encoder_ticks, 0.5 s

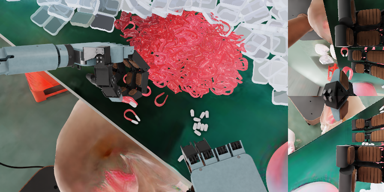R joints 148 -53 -5 76 -135 -24 14, 421 -173 40, -4 -2 -100, -86 -51 5, 26, tips -72 -77 104, -74 -110 111, -52 -124 110, -14 -82 62, 5 -92 53. L joints -91 -123 -107 87 -28 -44 -156, 456 29 66, -58 -63 -51, 73 -14 -67, 17, tips -67 82 99, -72 115 108, -45 112 101, -12 82 61, 8 92 52. Camera 287 -141 756, 27 20 -94, 62 -79 1
3733,1449,1986,2909,508,1775,2209,26,-72,-77,104,-74,-110,111,-52,-124,110,-14,-82,62,5,-92,53,1012,652,836,3040,1726,1550,278,17,-67,82,99,-72,115,108,-45,112,101,-12,82,61,8,92,52

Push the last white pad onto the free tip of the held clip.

3509,1280,2215,2752,560,1693,1939,29,-72,-77,104,-74,-110,111,-52,-124,110,-14,-82,62,5,-92,53,1012,652,836,3040,1726,1550,278,15,-68,82,99,-72,115,108,-44,111,100,-12,82,61,8,92,53
